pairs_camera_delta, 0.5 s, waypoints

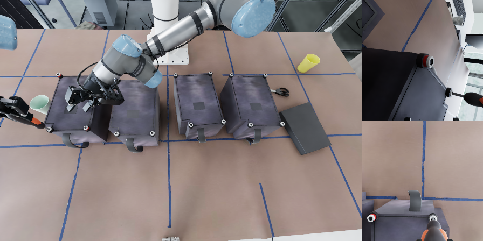R -472 -11 446, -3 38 92, -100 5 -5, 34. L -384 -45 562, -73 60 31, -38 2 -93, 55. Camera 705, 5 -41 -91

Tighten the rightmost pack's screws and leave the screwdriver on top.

R: position x=-2 y=+1 z=+1 rotation rx=-2.3 ry=+24.5 rz=+54.0 grip=-24 | L: position x=+2 y=+1 z=+4 rotation rx=+0.3 ry=+0.5 rz=-0.2 grip=+1
